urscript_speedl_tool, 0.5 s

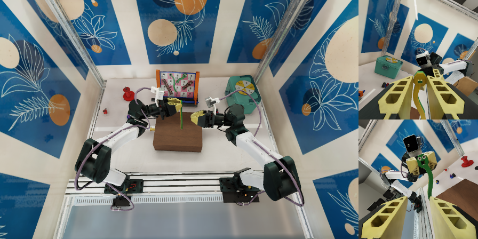R 58 670 392, -100 -3 6, 3 69 73, 39. L -5 630 441, 97 -17 15, 7 -43 -90, 23. Camera 973, -1 87 50, 100 1 0

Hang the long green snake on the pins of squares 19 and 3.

speedl(in_tool([0.000, 0.000, 0.000, 0.00, 0.00, 0.00]), a=5) # right
rq_move(149) # right
speedl(in_tool([-0.013, 0.020, 0.010, -0.07, -0.03, -0.03]), a=5) # left
rq_move(255) # left
